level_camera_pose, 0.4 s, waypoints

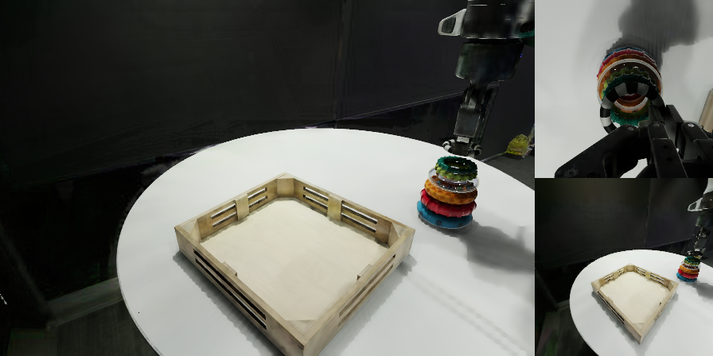R 324 214 469, 0 100 -1, -61 -1 -80, 11. Camera 376, -2 49 87, 100 4 0
R581553367500600499439499420011

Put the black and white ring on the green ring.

R581554368500600501439500421000
